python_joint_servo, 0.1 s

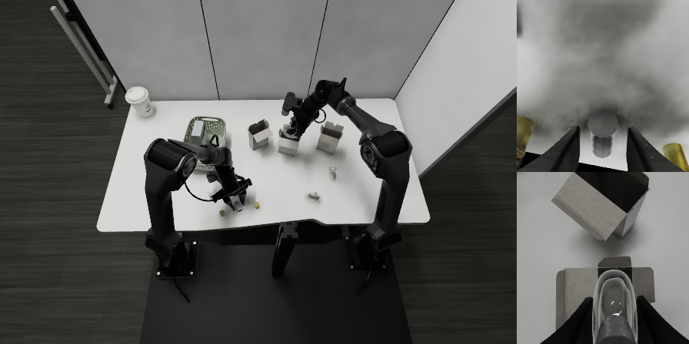R joints 23 116 -97 22 58 -59, 406 -86 158, 16 42 -89, 94 -33 1, 28. L joints -28 111 -50 -27 49 -36, 177 120 21, -37 -18 -91, 45 -89 -1, 33. Camera -197 49 934, 48 -1 -88, -3 -100 -1
right.servo_j([0.410, 2.017, -1.694, 0.376, 1.007, -1.029])
right.gripper.move(0.028)
left.servo_j([-0.491, 1.945, -0.870, -0.470, 0.856, -0.627])
left.gripper.move(0.033)

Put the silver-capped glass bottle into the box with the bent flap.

right.servo_j([0.413, 2.046, -1.648, 0.389, 0.942, -1.054])
right.gripper.move(0.017)
left.servo_j([-0.501, 1.950, -0.853, -0.475, 0.828, -0.616])
left.gripper.move(0.032)
